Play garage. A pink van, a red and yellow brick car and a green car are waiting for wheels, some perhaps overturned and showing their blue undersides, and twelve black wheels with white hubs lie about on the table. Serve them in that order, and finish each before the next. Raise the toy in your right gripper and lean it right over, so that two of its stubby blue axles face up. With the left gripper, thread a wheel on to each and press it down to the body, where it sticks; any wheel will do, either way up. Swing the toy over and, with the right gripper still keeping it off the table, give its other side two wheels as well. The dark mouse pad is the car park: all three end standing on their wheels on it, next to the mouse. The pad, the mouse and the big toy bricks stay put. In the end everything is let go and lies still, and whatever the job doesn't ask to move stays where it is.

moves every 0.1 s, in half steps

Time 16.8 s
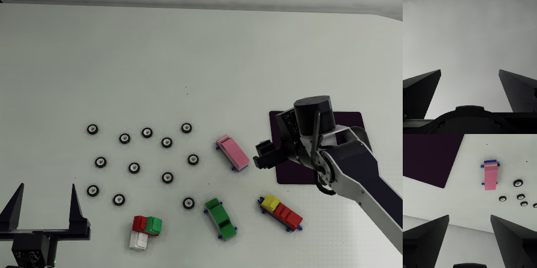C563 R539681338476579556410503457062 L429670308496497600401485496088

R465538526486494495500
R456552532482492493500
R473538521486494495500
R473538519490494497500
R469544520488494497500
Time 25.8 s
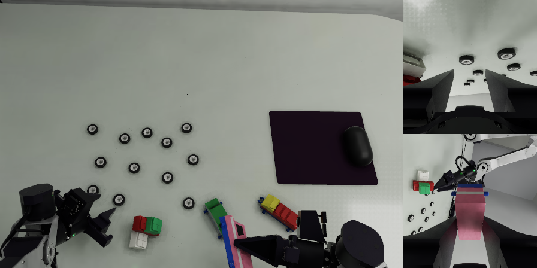C563 R514672281403509521486404477031 L446714312542571557422496562047

hold
hold
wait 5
L511516513498502500500
L521534527
L525540525
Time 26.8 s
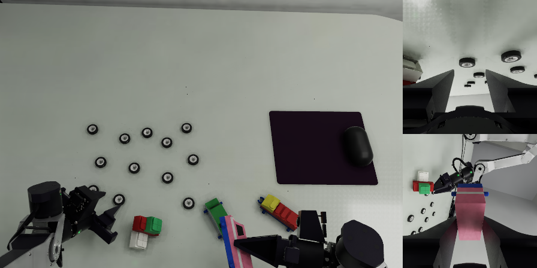C563 R514672281403509521486404477031 L449717315543571556422497563047

L523538515494502500500
L515526511
L509516510
L502506506500500500467
L500502502500500500467
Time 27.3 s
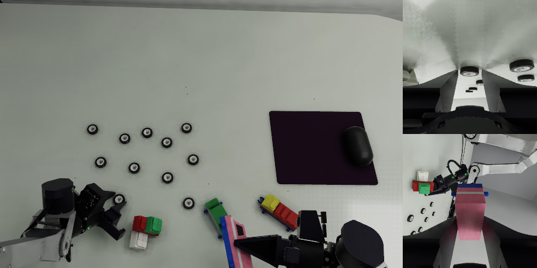C563 R514672281403509521486404477031 L451721317543571555423498563031

L500502500498500500479
L500502500498500500488
L500502500498500500488
L500502500498500500488
L508456502500504502490
L516410505500510502490
L541380516512524501490
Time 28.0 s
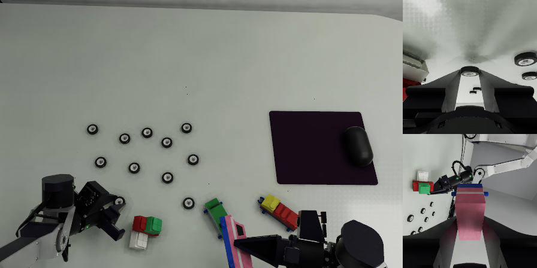C563 R514672281403509521486404477031 L453715315545575549425501566027

L562374529524536499490
L549420517518526499490
L521462511510510499490
L504486504
L500494500
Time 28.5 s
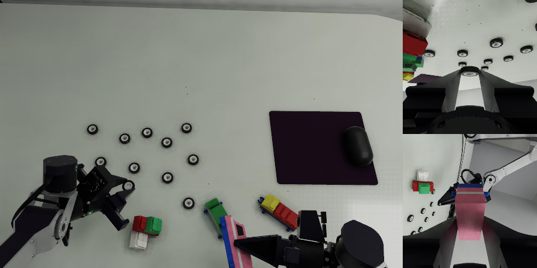C563 R514672281403509521486404477031 L460702319552570549434495575027

L500496500
L500496502
L500494502
L500494502
L500496502
L500496500
L500496500
L500494502
L500494502
L530466498506516502490
L558436495510532501490
L576410492516542499490
L577400488518544499490
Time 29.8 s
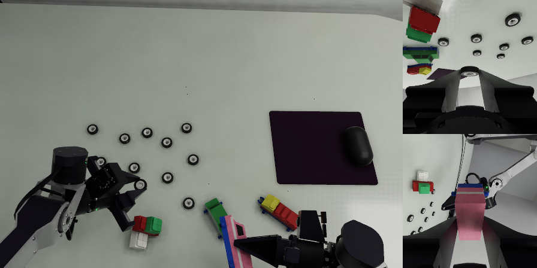C563 R514672281403509521486404477031 L469693316559569541450492586027

L575402474516544499490
L574400468516544497490
L570400458518542495490
L567398450518542495490
L561398439518542495490
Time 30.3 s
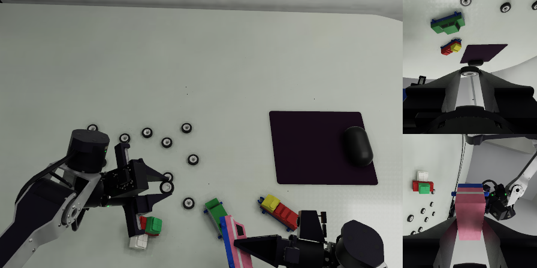C563 R514672281403509521486404477031 L484673307572565524482483597027

L559396433518542493490
L555418437514534495490
L555438443512528495490
L551454447510524497490
L534468462508516498490
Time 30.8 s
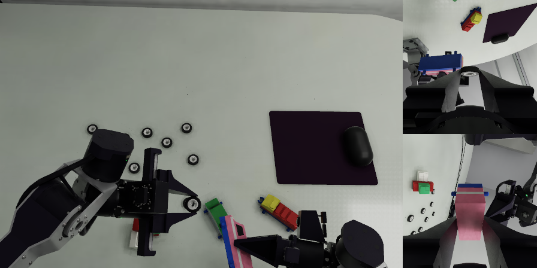C563 R514672281403509521486404477031 L496659294578561511506475597027

L533488472504508498490
L531502478
L533506478
L527508479
L521508483
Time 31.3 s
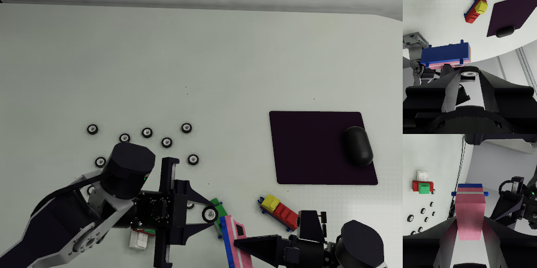C563 R514672281403509521486404477031 L503659290579560511507474596027

L517506487
L513506489
L514506491
L514506491
L514506491
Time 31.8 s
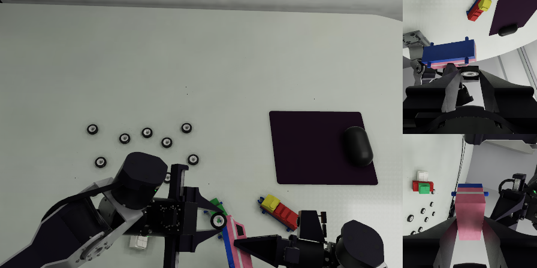C563 R514672281403509521486404477031 L507660288579560511507474596027

L508504494
L504502498
hold
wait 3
L502504500
L504508498
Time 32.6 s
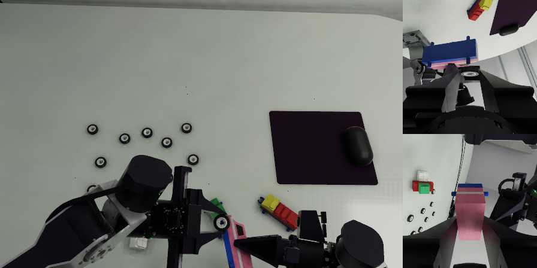C563 R514672281403509521486404477031 L508660287579560511507473596027

L502518500
L500524504
L496528506
L494528506
L492524506
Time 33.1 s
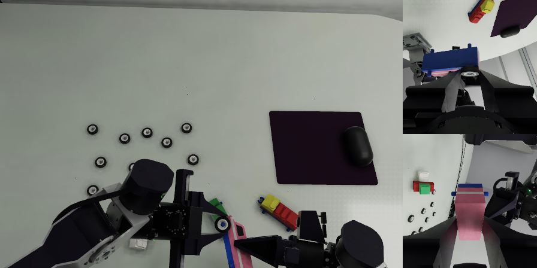C563 R514672281403509521486404477031 L508665288580559510507474596027

L492520506
L492516506
L492512506
L496500504
L500490500
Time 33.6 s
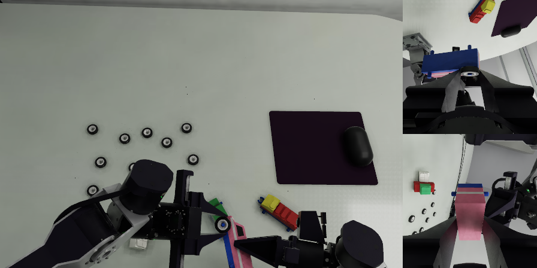C563 R514672281403509520486404478031 L508665288580559510508474596027

L500492500
hold
hold
hold
hold
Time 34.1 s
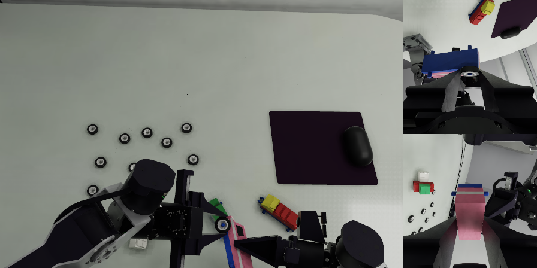C563 R514672281402509520486404477031 L508665288579560510508474596027

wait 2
L496506502
L496512502
L496510504500498498514
L498506504500498498513
L496504502500500500510
L498504498
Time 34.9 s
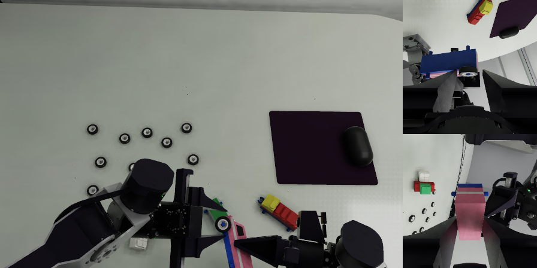C563 R514672281403509521486404478031 L508665288580560511507473596039

L498504498
L498504498
L498504498
L472490507
L449476515
L441466523500498500500
L444472539502496498500
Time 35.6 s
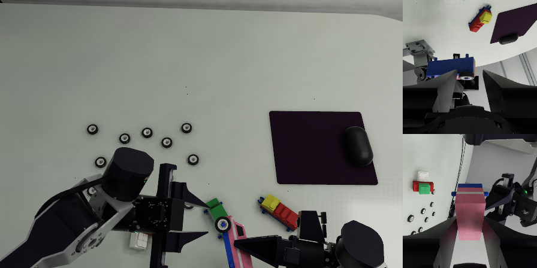C563 R514672281403509520486404477031 L500664290577563509509475597039

L445490551500494498500
L445504557498492498500
L457522560496490500507
L467538564492488502507
L473546562490488505505
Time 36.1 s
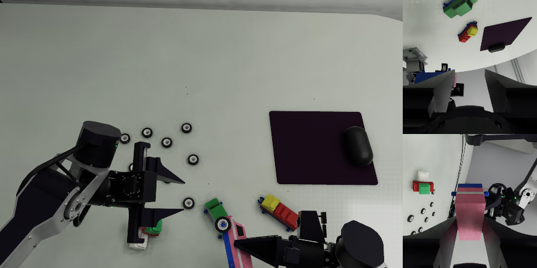C563 R514672281403509520486404477031 L489668302576564512503478598045

L475552559490488505500
L477556557492490502500
L479558555492490502500
L475562551490490503500
L472566546488490503500
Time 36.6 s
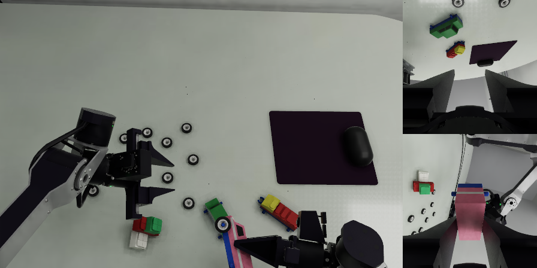C563 R514672281403509520486404477031 L484679315573567515495484599046

L470566544488490503500
L468566540490490503500
L466566538490490503500
L466566536488492501500
L466568532488492501500
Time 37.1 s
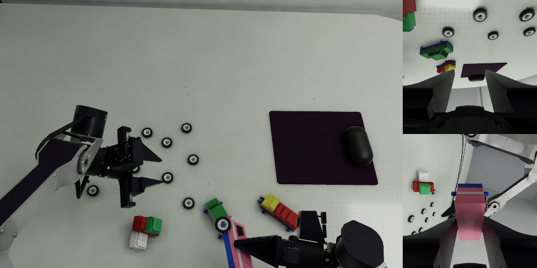C563 R514672281403509520486404477031 L476694324569571514488491599046

L466570530490490501500
L467564526492490500500
L477546513494494500500
L488540509496496498500
L498538506
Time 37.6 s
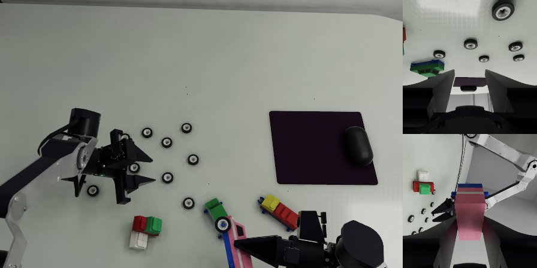C563 R514672281403509520486404477031 L471705329568572515483495598046

L502538504496498498500
L502532500
L502526502
L502522500
L502518500
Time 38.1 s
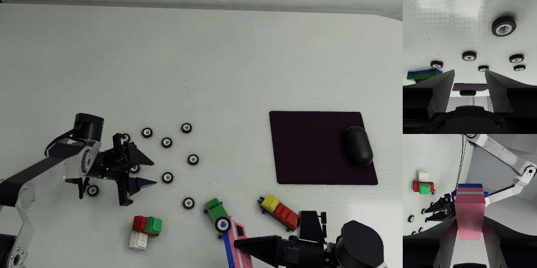C563 R514672281403509520486404477031 L471711329568572515482497598046

L502518502
L502518502
L502516500498498498500
L502510498
L502504500
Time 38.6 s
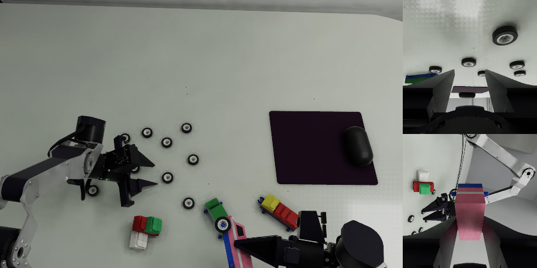C563 R514672281403509520486404477031 L471714329568572515482497598046

hold
hold
hold
hold
hold
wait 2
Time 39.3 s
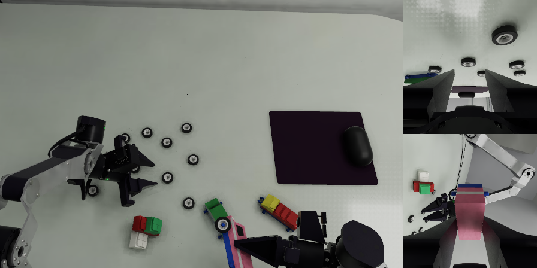C563 R514672281403509520486404477031 L471714330568572515481497598046

L520518501
L538536504
L542540500
L534536496
L522524499
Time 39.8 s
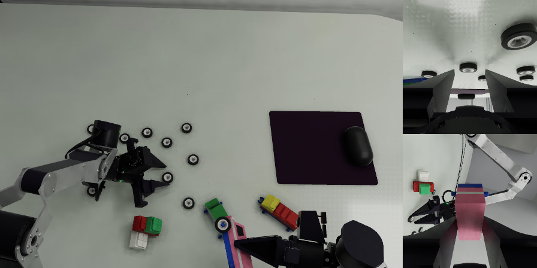C563 R514672281403509520486404477031 L478720331569571515481498598046

L514516499
L506508500500502502468
L502502500500502502468
L500502500500502502480
L500502498500500502488
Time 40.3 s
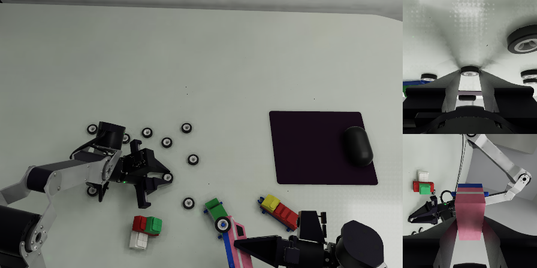C563 R514672281403509520486404477031 L480721331569571514481498598027

L500502498500500502489
L500502500500502502489
L506456498
L510412493502502502490
L529384480510508501490
L547376475518510501490
L537420478514508499490
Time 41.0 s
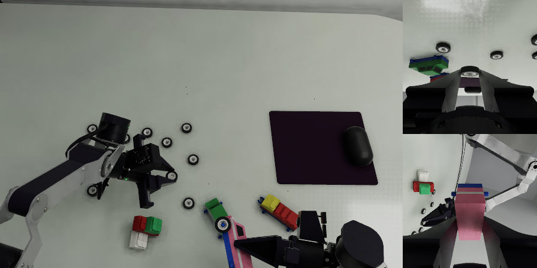C563 R514672281403509520486404477031 L484705325568572512485497599027

L520458491510506499490
L504486500
L500496502
L500496504
L500496502
L500494502
L500496502
L500496502
L500496502
L500496502
L500496502
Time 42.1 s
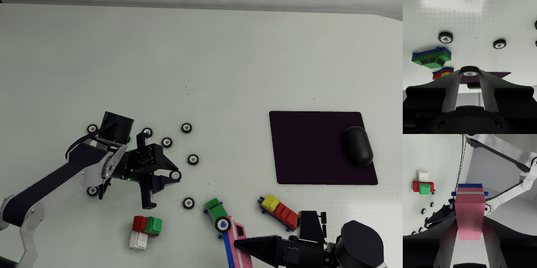C563 R514672281403509520486404477031 L485702325568572513487495599027

L500496502
L500496502
hold
hold
hold
L521466475504504500490
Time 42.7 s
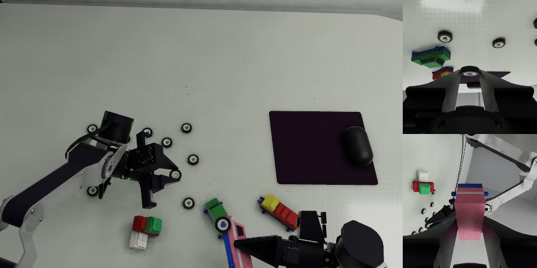C563 R514672281403509520486404477031 L486701324568572513487495599027

L539434450510508499490
L550410427514514495490
L548406419514516495490
L539412412514514495490
L535412408514514493490
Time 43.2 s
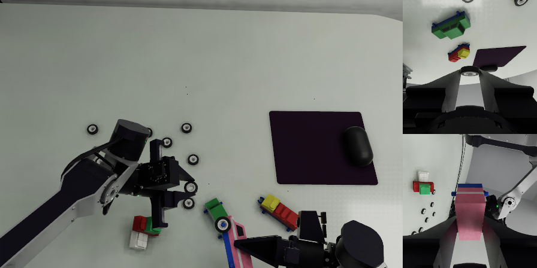C563 R514672281403509520486404477031 L495684311570570514494486599027

L525414403514516491490
L519418399514516491490
L509424397512514491490
L502426392511514489490
L509442403509512489490
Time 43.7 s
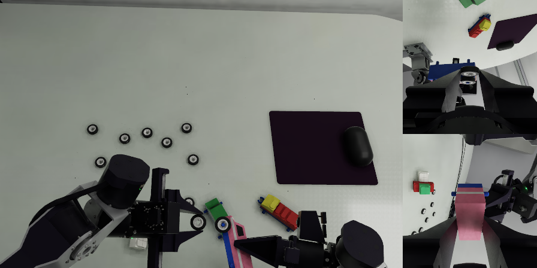C563 R514672281403509520486404477031 L498665287576564513503477597027

L522458415509512489490
L526474427506512494490
L517488451502510496490
L522502467502506498490
L529512478
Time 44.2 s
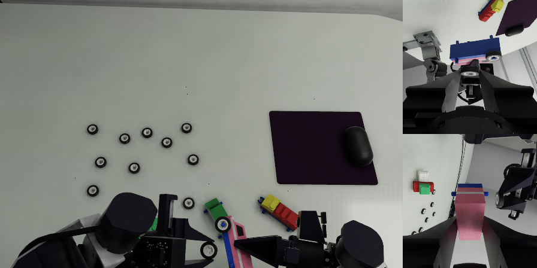C563 R514672281403509520486404477031 L503660275579560512506473596027

L531518476
L527518479
L521518483
L519516487
L515516489
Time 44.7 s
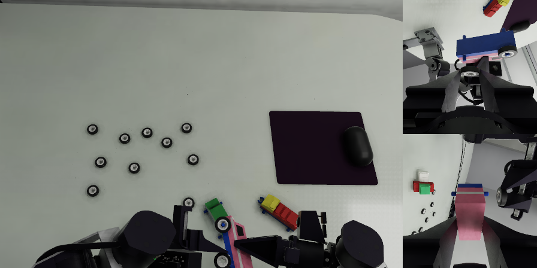C563 R514672281403509520486404477031 L508662272579560511507472596027

L516516491
L515514489
L514514491
L510512493
L504512498
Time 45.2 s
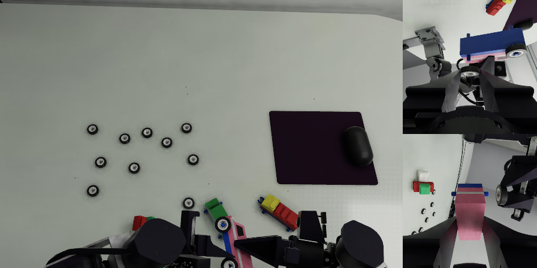C563 R514672281403509520486404477031 L511663270579560511508472596027

L502510500
L502508500
L502508500
L502508500
L502508500
L500508500
L500506500
hold
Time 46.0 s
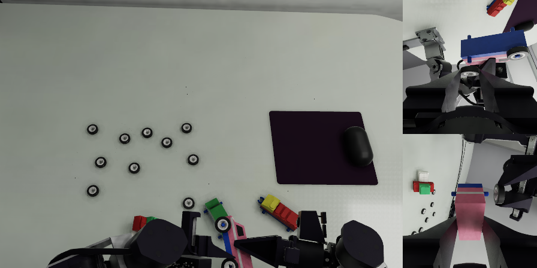C563 R514672281403509520486404477031 L511664270579560511508473596027

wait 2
L502508502
L502514504498500498490
L502522506
L502526508
L498528506
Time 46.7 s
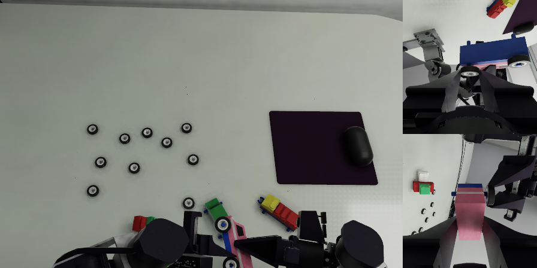C563 R514672281403509520486404477031 L512667271580559511507473596027

L494528506
L490528507
L492522506
L492518504
L492516504
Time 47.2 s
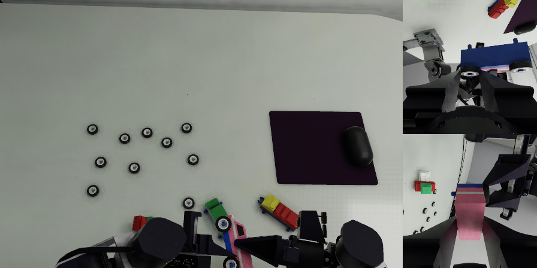C563 R514672281403510521486403478031 L512669272581558509507474596027

R498496498 L496506500500498506490
L500496498500498506490
L500496498
hold
hold
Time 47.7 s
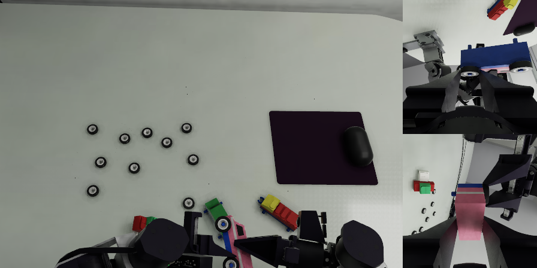C563 R514672281403509521486404477031 L512669271580559510507474596027

L498504500
L498504500
hold
L498508502
L496514504
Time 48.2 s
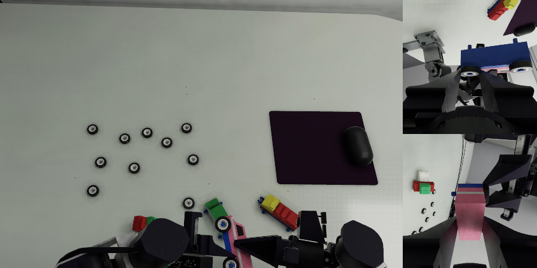C563 R514672281403509521486404477031 L512668271580559510507474596027

L496512504500500500514
L496512502498500502513
L496510502498500502510
L496510502
L496510502
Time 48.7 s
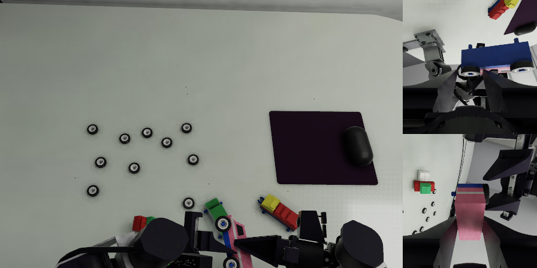C563 R514672281403509521486404478031 L512669271580559510508474596039

L496510502
L496510502
L471494512
L447480521500498504500
L439472525
L448472539500492498500
R502508502 L453476555500490494500
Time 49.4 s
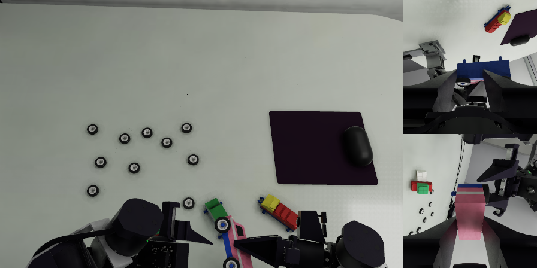C563 R514671281402508520487404476031 L501669276576564509507477597039

R502508502 L457482560500488494500
R502506502528498495490 L474496567498482496507
R502508502557496487490 L492508573496478496507
R502508500565494485490 L504518574494478498505
R502510500563496485490 L506526572492476500500
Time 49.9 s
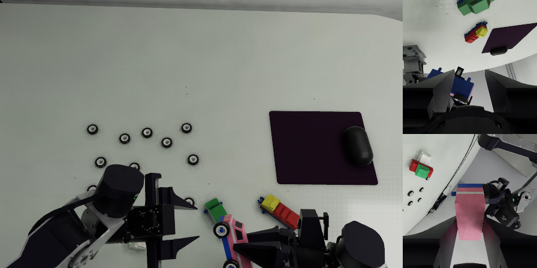C563 R514671281402507519482422440031 L496672291574564519492480598046

R502510502565496485490 L506532572492476500500
R502510502565496485490 L508532570494478500500
R502508502565496485490 L504536568494476500500
R502508502567496484490 L500538568492476500500
R502510502565496485490 L499538566494478500500
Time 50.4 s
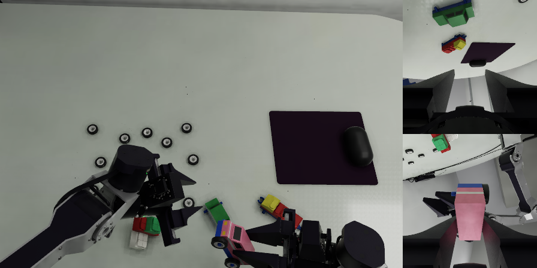C563 R514671282402507518480476405031 L497681307569567529473486595046

R502510502565496485490 L495542564494478500500
R502508502567496484490 L493544564494476498500
R502508502565496485490 L491542563492476498500
R502510502565496485490 L487548559492478500500
R502510502567496484490 L483548559494478500500
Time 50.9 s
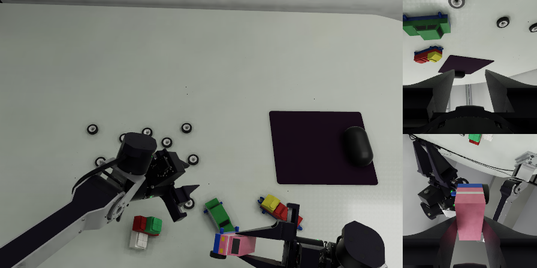C563 R514670283402508518487540409031 L494692321562569537456492589046

R502508502565496485490 L483546559494476498500
R502508502565496485490 L481550555494476498500
R502510502563496485490 L481554551494478498500
R502510502557496485490 L482550545494482498500
R502508502536498490490 L488534531496488500500
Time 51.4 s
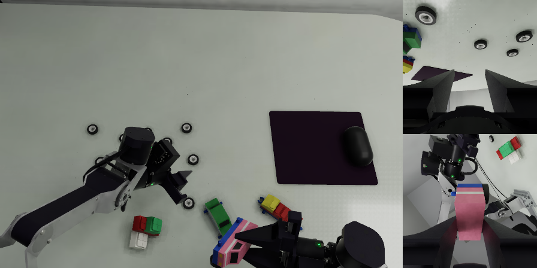C563 R514669283402508518497584446031 L490704332555572543441497580046

R502508502528498493490 L497528524500492500500
R502508502532498492490 L505524522502494498500
R502506502530500492490 L507524518
R502506502524500493490 L505522514500496498500
R502508502518500495490 L505516514
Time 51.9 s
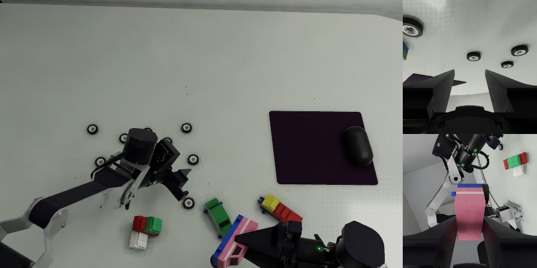C563 R514669283402509517503595469031 L489711335552572545437497578046

R502508502514500495490 L505512512
R502508502514500495490 L505508512
R502510502512500495490 L505506512502498496500
R502510504512500495490 L507504512
R502508502510500495490 L507504510
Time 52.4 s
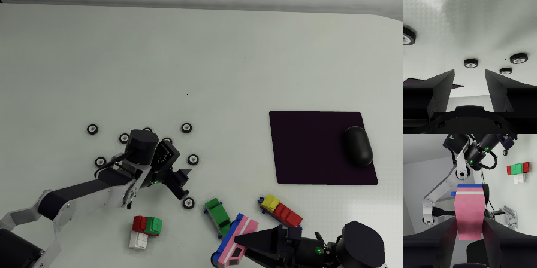C563 R514669283402509518506598483031 L489715337552572546436498577046

R502508502549498487490 L506498508
R502506502587494481490 L506494508
R502506502555496487490 L506490506
R502506502514500495490 L506488506
R502506502 L506488508
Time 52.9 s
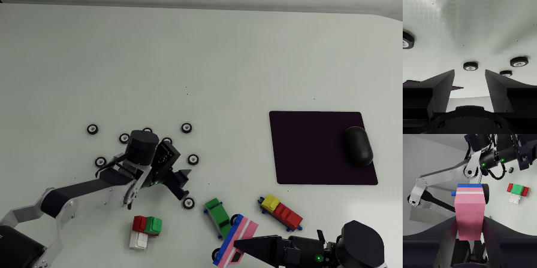C563 R514668283402509518514596523031 L489716337552573545436498577046

R502506502 L506488508
R502506502 L506488506
R502506502 L508488506
R502506502 L508488506
R502506502 L508488506
R502504502 L508488506
R502504502 L508488506
R500504502 L506490504
R500504502 L504492504
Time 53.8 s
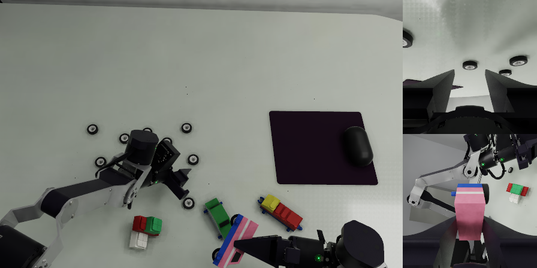C563 R514669283402510518514596523031 L489716337552572546435498576046

R500504502 L502494502
R502504502 L502496502
R502504502
R500504502
R500504502
R500504502
L515514513
L529530526
L533536526500500502500
L527536519
L519524511
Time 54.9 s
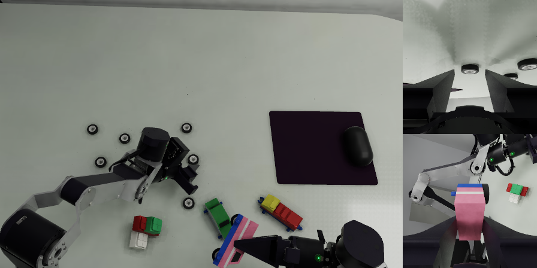C563 R514669283402510518514596523031 L494720342552572546435498576046

L513514509
L506506506500500500468
L504502504500498500468
L502502502500498500480
L502502500500500500488
